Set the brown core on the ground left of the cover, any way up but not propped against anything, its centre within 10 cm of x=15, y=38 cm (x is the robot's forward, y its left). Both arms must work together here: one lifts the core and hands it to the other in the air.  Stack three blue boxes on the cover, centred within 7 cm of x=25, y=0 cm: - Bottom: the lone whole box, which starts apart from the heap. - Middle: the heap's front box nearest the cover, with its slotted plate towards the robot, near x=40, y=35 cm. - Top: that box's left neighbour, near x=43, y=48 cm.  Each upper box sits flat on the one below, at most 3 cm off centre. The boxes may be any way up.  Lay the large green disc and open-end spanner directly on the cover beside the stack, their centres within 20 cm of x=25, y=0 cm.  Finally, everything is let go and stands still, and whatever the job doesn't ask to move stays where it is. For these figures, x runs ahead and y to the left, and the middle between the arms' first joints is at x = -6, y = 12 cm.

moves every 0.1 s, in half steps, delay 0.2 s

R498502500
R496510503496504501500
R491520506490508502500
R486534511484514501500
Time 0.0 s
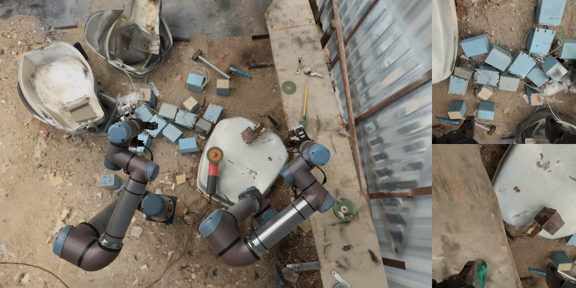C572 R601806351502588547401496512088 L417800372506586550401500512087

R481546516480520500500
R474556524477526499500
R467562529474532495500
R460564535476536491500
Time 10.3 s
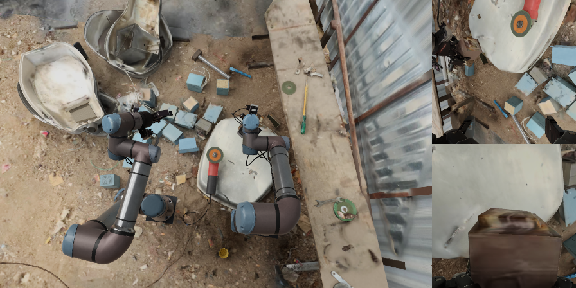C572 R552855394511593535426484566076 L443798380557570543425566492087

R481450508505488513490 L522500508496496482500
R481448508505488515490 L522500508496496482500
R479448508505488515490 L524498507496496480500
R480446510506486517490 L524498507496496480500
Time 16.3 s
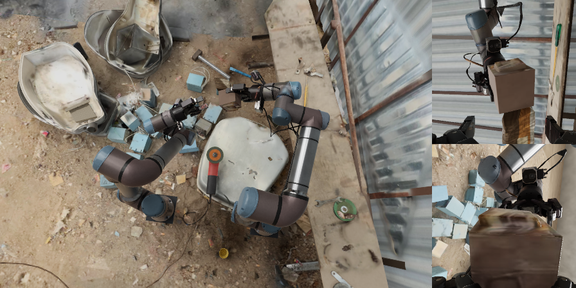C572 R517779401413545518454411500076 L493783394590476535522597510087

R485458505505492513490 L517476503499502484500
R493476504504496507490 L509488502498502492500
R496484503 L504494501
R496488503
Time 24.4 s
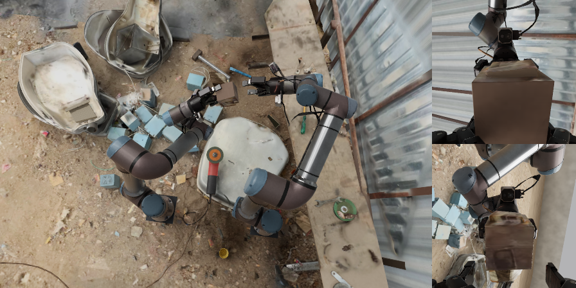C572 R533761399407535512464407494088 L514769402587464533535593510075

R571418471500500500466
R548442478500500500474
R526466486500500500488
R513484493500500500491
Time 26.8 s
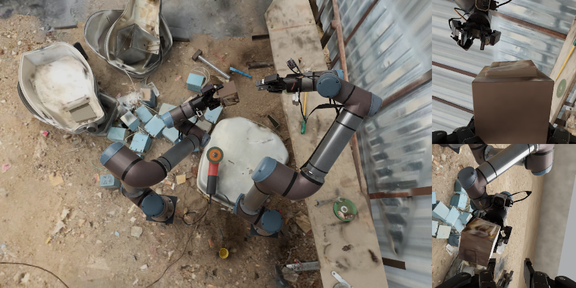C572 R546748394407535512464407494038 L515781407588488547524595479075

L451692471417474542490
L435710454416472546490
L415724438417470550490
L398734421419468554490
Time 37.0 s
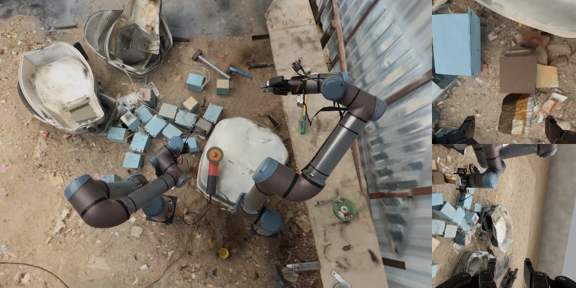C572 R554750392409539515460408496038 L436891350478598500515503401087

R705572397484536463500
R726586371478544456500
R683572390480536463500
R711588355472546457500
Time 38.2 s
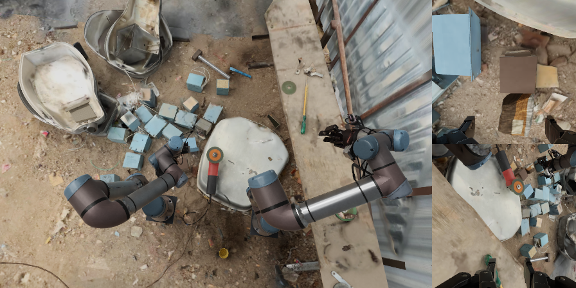C572 R624779345453582533435443550038 L436891350479598500515504401087

R615588251452572465500
R586570298461558471500
R574572280457566472500
R557568275456568475500
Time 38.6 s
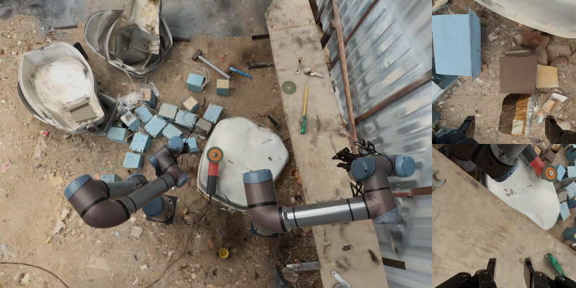C572 R640790319475593527445463575038 L436891350479598500515504401087

R544566270454570475500
R527560280454568477500
R513550311461558482500
R503536358470544486500
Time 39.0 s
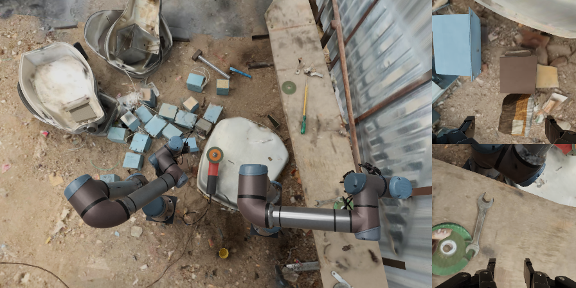C572 R648798292491599514465483592038 L436891350479598500515504401087

R499522408480530492500
R499512447489518494500
R499506474493510497500
R499502488
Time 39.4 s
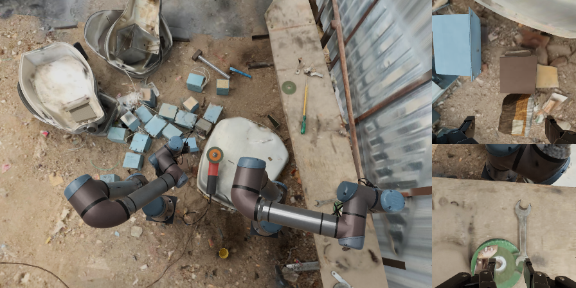C572 R650803274499600502484498599038 L436891350479598500515504401087

R499500494
hold
hold
hold
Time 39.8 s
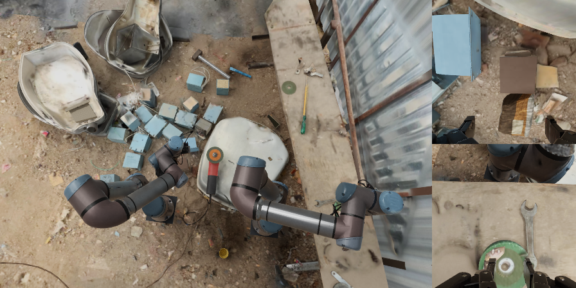C572 R649804271500600500487500599038 L436891350479598500515504401087

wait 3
R489522515500496500500
R460570543500492500500
R429618568500486500500
R419632572500486500500
R434608557500490500500
R455574538500492500500
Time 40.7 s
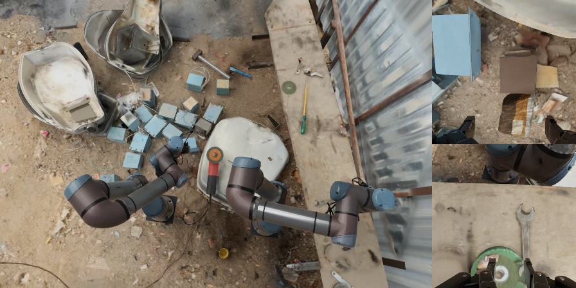C572 R645810275500600500484500599038 L436891350479598500515504401087

R476542521
R488520511
R495510505
R496504503
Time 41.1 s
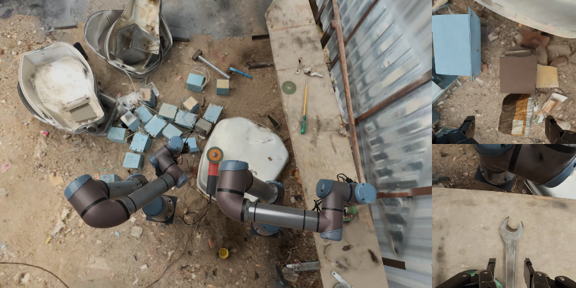C572 R639821280500600500481500598038 L436891350479598500515504401087

hold
hold
hold
hold
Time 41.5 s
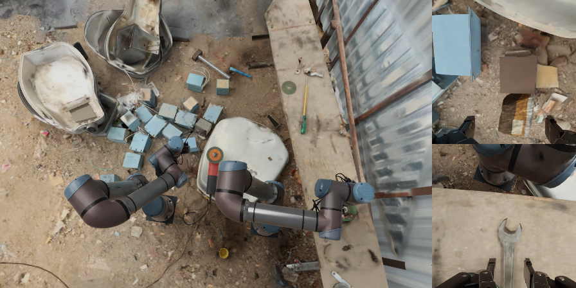C572 R638822281500600500480500598038 L436891350479598500515504401087

hold
R502500500
R500502498
R500504498
R500506498500502500500
R500508498
R500508500
R500508500
R500508500
R500508500
R500508500
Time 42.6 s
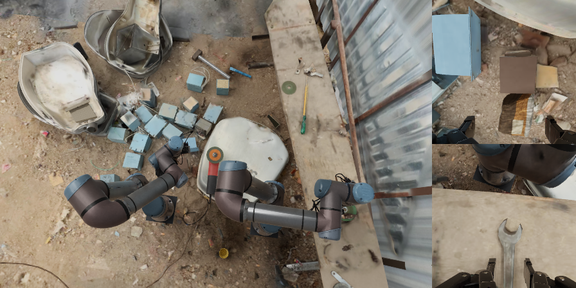C572 R638823281500600500481500598038 L436891350479598500515504401087

R500510500
R500510500
R498510500
R498508500
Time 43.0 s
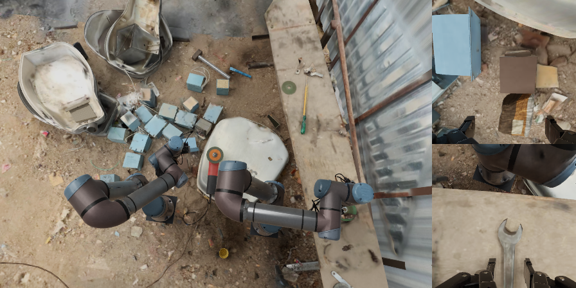C572 R638824281500600500481500598038 L436891350479598500515504401087

R500508500
R500508500
R500508500
R500508500
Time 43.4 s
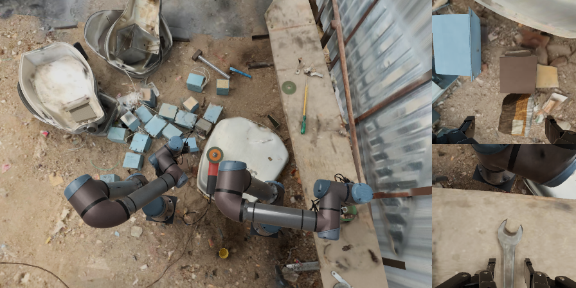C572 R638824281500600500481500598038 L436891350479598500515504401087

R500508500
R500510500
R500510500
R500508500
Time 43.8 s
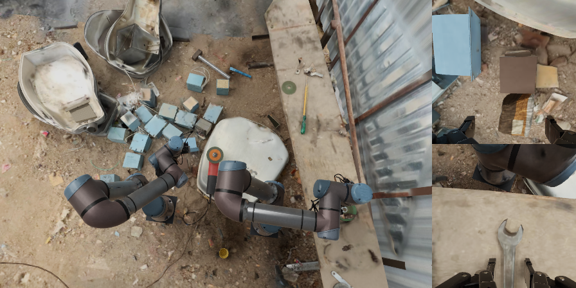C572 R638825281500600500481500598038 L436891350479598500515504401087

R500508500
R500508500
R500510500
R500500500
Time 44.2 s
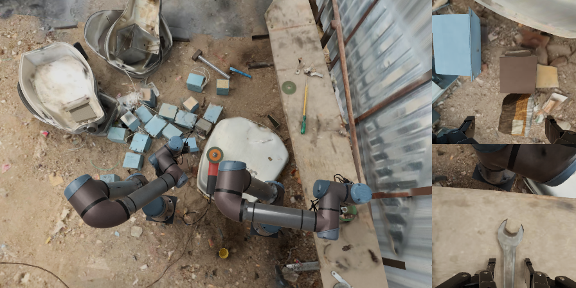C572 R638826281500600500481500598038 L436891350479598500515504401087

hold
R500498500
R498496500
R498494500
R500494500
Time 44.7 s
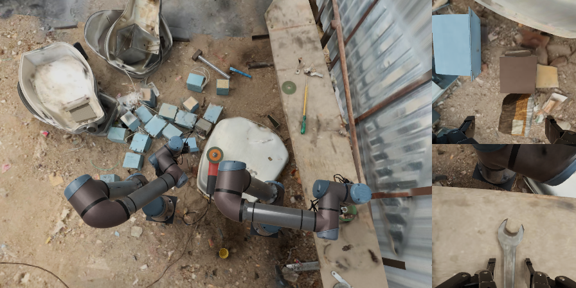C572 R638826281500600499481501598039 L436891350479598500515504401087

R500496500
hold
hold
hold
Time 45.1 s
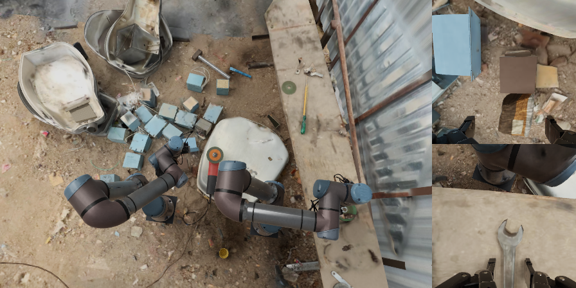C572 R638825281500600500481500598039 L436891350479598500515504401087

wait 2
R500500500500500500462
R500500500500500500462
R500500500500500500462
hold
R500500500500500500478
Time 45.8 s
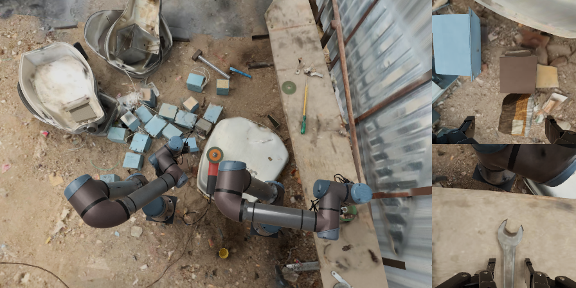C572 R638825281500600500481500598023 L436891350479598500515504401087

R500500500500500500485
R500500500500500500485
R500500500500500500485
hold
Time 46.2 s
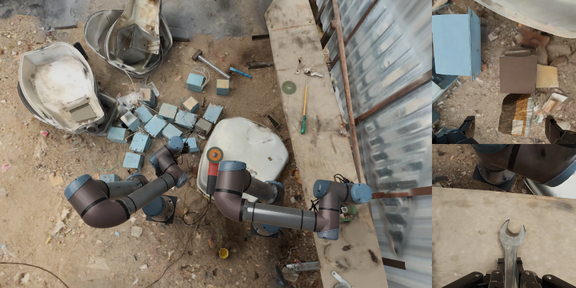C572 R638825281500600500481500598016 L436891350479598500515504401087

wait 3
R500490500
R500480500
R498442502
R499408504
R489382525500494500490
R477368546500486500490
R465364569500480500490
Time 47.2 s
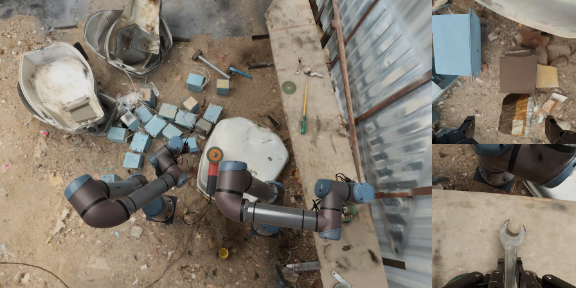C572 R638820281500600500481500598016 L436891350479598500515504401087

R457366587500476500490
R453368598500472500490
R450370603500472500490
R447372605500470500490
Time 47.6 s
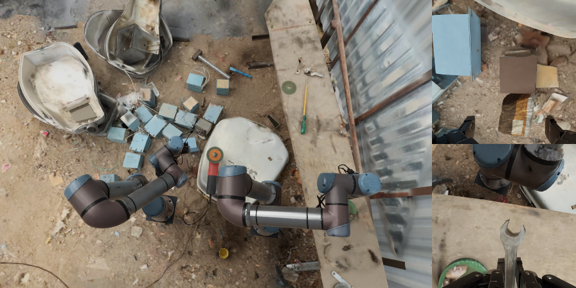C572 R634802290500600500473500596016 L436891350479598500515504401087

R447372607500470500490
R458404582500476500490
R471434557500484500490
R482464532500492500490
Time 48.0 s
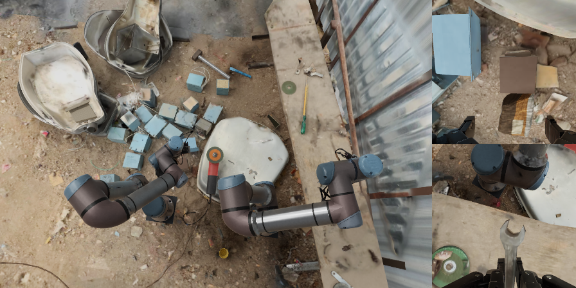C572 R629788301500600500463500593016 L436891350479598500515504401087

R491482516
R495492507
R498496502
hold
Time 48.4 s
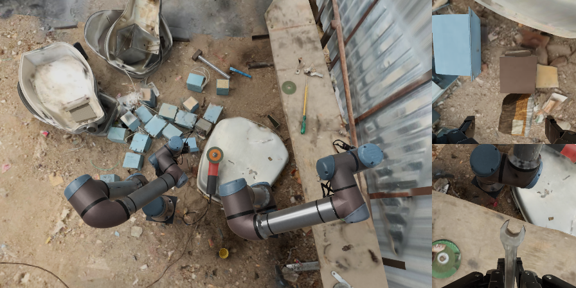C572 R626782306500600500458500591016 L436891350479598500515504401087

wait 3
R499504504500498500490
R498510519500494500490
R492518540500488500490
R486530568500480500490
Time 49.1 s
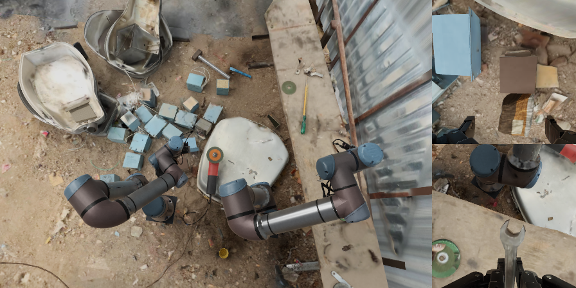C572 R626782306500600500458500591016 L436891350479598500515504401087

R474542598500474500490
R457554626500468498490
R435564649500462498490
R408574666500456498490
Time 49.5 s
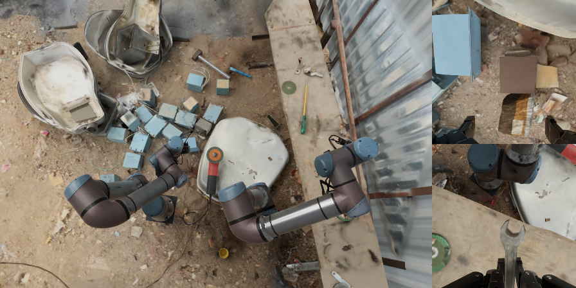C572 R624785315500600500450500587016 L436891350479598500515504401087

R380582677500452498490
R350590679500450498490
R324594672500450498490
R355574627500462500490
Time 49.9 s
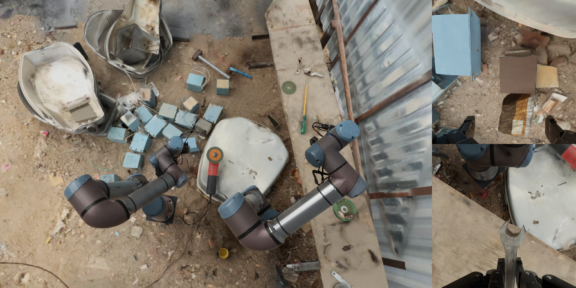C572 R615793333501600500437501578016 L436891350479598500515504401087

R340574613502462500490
R326574598502462500490
R310578589502460500490
R303578576502462500490
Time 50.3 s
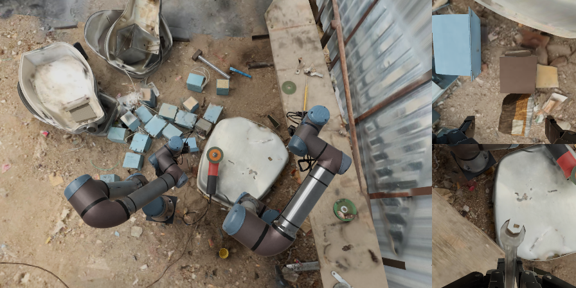C572 R597802350502600500424501565016 L436891350479598500515504401087

R312572560500466498490
R337562542500472498490
R377546526500478498490
R419530515500486500490
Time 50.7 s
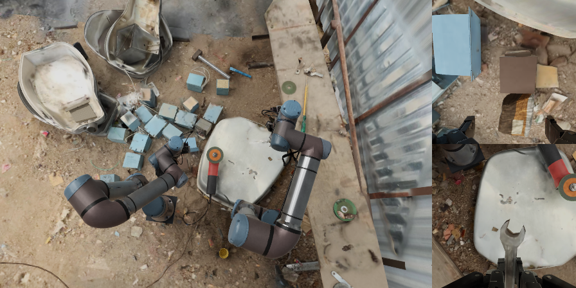C572 R574811360502600501415501552016 L436891350479598500515504401087

R455518508500492500490
R476510503
R488506501
R494504501
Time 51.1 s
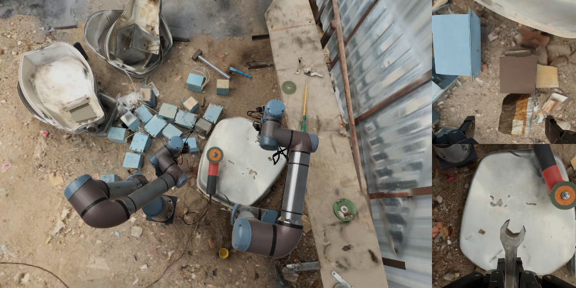C572 R562815363502600501411501546016 L436891350479598500515504401087

R498504500
hold
hold
R499508504
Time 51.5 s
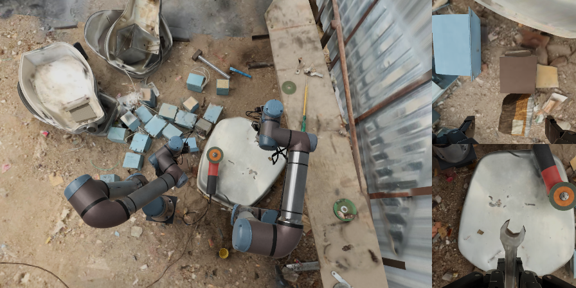C572 R561816363502600501411501546016 L436891350479598500515504401087

R494528520
R484562542500498500490
R473602567502496500490
R459644586
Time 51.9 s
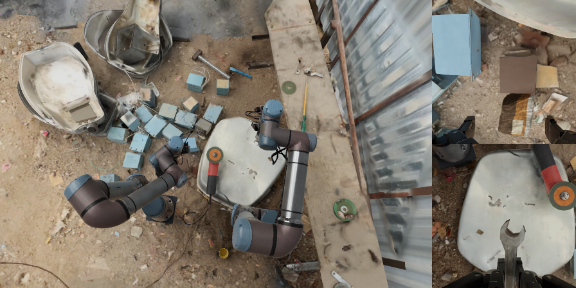C572 R561817364502600501411501545016 L436891350479598500515504401087

R445684596502494498490
R428720597504494497490
R442678572502494498490
R431696562504494497490
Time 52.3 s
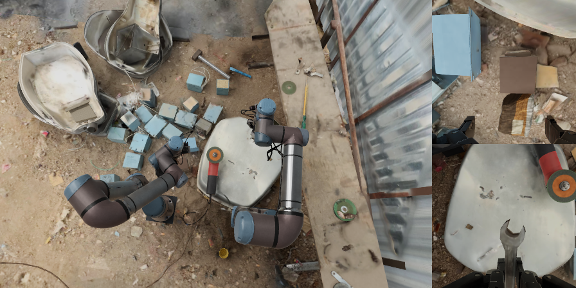C572 R556836375502600502410501544016 L436891350479598500515504401087

R422710545504494497490
R410734531504494497490
R426688520502494500490
R423692504502494500490
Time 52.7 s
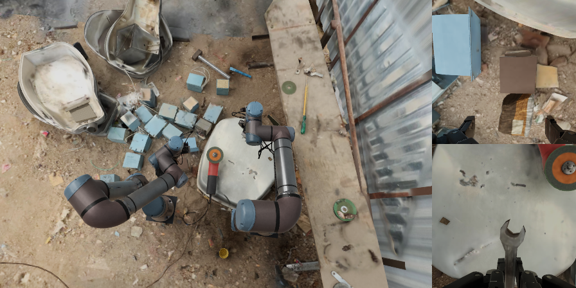C572 R548857382503600503409502542016 L436891350479598500515504401087

R424686487502494500490
R423688475502494500490
R427676466502494500490
R439650464
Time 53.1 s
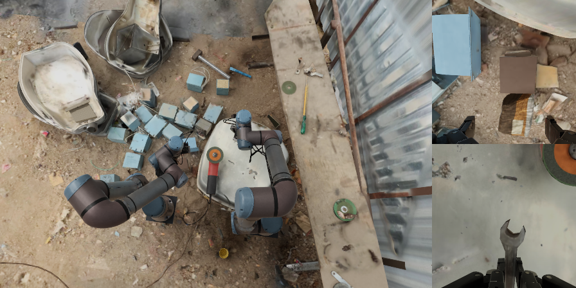C572 R538882383503600504408501539016 L436891350479598500515504401087

R455612469
R471572478
R483542487
R492520493
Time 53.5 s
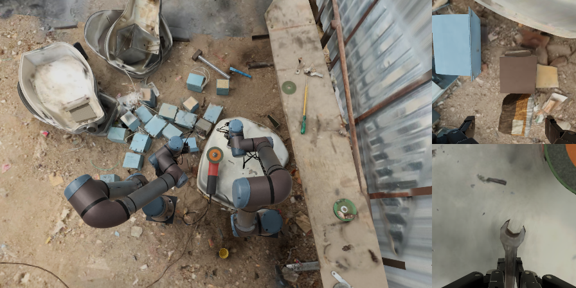C572 R531900379503600505407501537016 L436891350479598500515504401087

R497510496
hold
hold
hold
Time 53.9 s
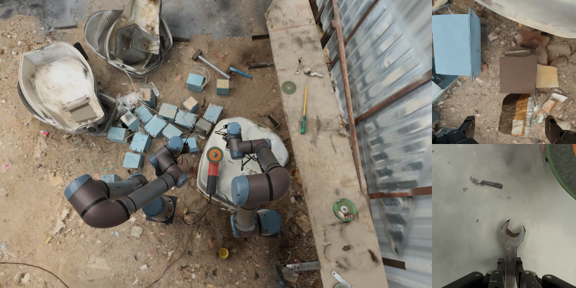C572 R529904378503600505407501537016 L436891350479598500515504401087

hold
R500500502
R500502502
R500504502
R500506502
R500506502
R500506502
R500508502
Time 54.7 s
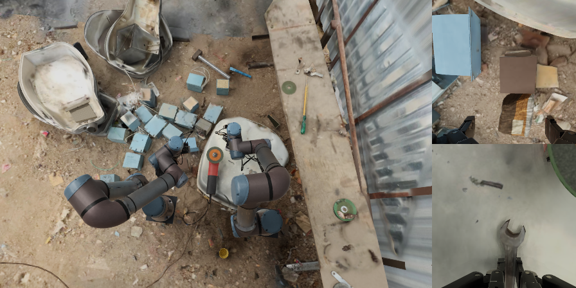C572 R529905378503600505407501537016 L436891350479598500515504401087

R500508500
R502508500
R500500500
R500500500
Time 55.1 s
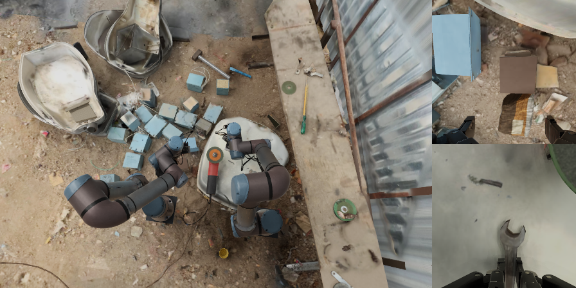C572 R529906378503600505407501537016 L436891350479598500515504401087

R500498500
hold
R500498498500500500519
R500498500500500500519
R500498500500500500519
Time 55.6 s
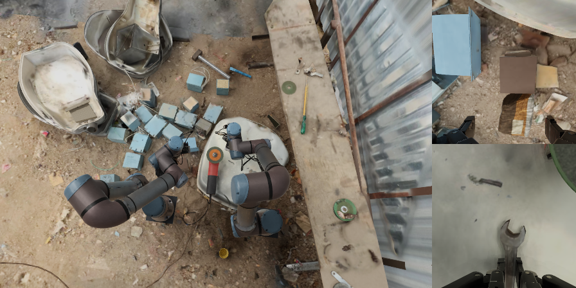C572 R529906378503600505407501537016 L436891350479598500515504401087

R500498500500500500519
R500498500500500500510
hold
hold
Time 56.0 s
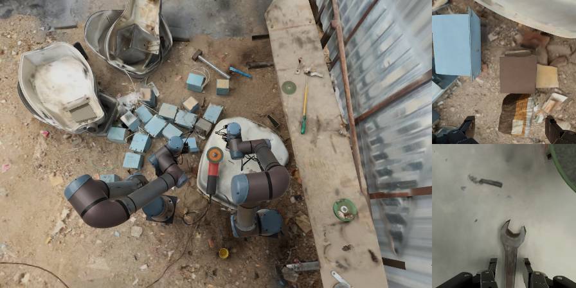C572 R529906378504600505407501537035 L436891350479598500515504401087

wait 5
R504454497
R505408497
R525370484500506500506
R543346472498512502506
R561336461498516502512
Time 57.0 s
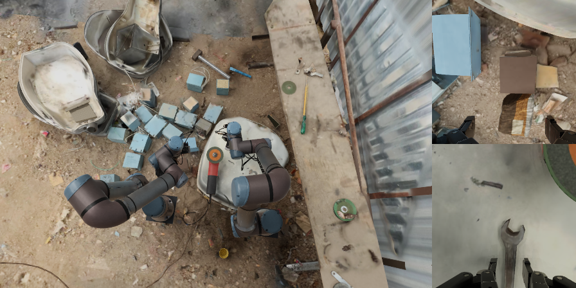C572 R530899378504600505407501537035 L436891350479598500515504401087

R552374465498514502512
R557374459498516502507
R562372456498518502512
R570358453498520502507
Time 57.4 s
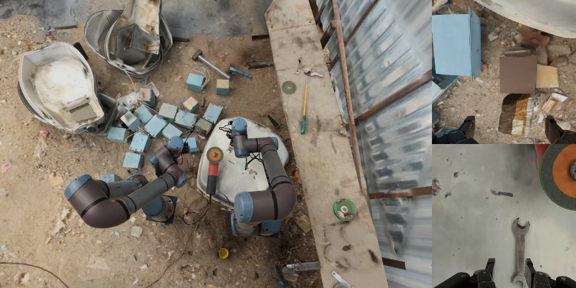C572 R536881374503600504410501543046 L436891350479598500515504401087

R577346447498522502512
R561380459498518500512
R562378456498518500507
R564374456496518503512
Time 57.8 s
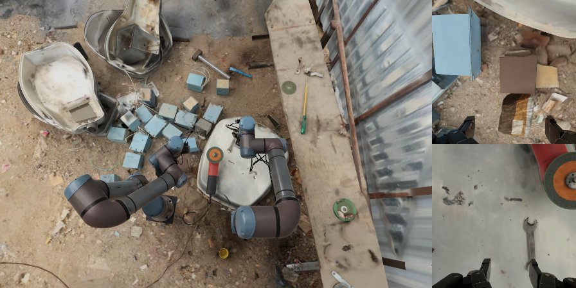C572 R543867369503600504413500549052 L436891350479598500515504401087

R572360452496520503506
R579348447496522503512
R561380459498516502512
R562376456498516502507
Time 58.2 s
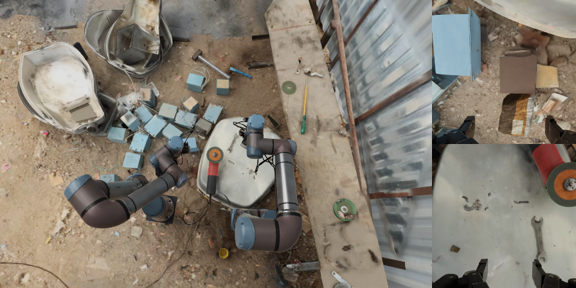C572 R551851364502600502417501556061 L436891350479598500515504401087

R564372454498518502512
R571360450498520502506
R577348447498522502511
R580340444496522503511
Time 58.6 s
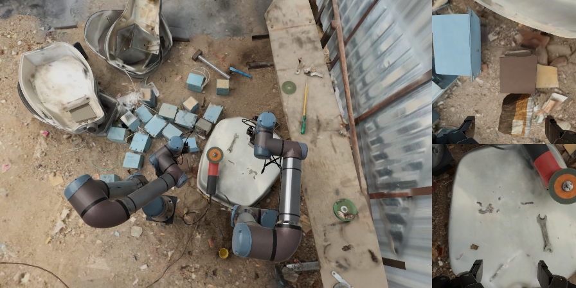C572 R559835359501600501421500562071 L436891350479598500515504401087

R562378456498516502512
R562376456498516502512
R564372456498518502507
R550400465498514500506
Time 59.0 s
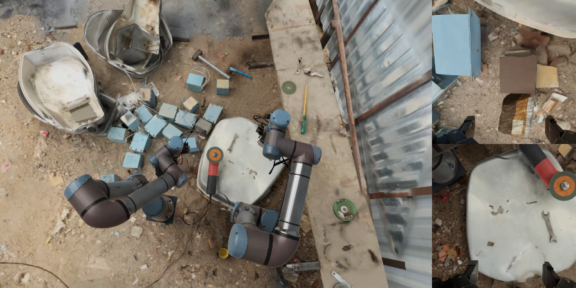C572 R569816352501600500427500569082 L436891350479598500515504401087

R535428474498510500500
R521458485498506500500
R511478492
R505490497
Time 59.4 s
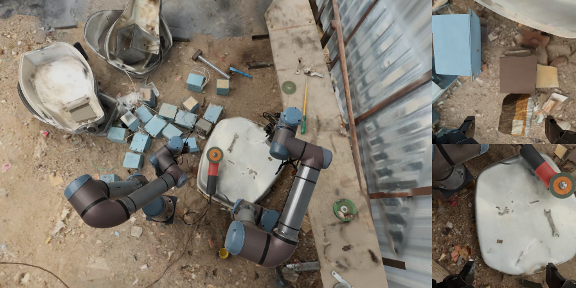C572 R575805349500600500431500573088 L436891350479598500515504401087

R502496500
hold
hold
hold
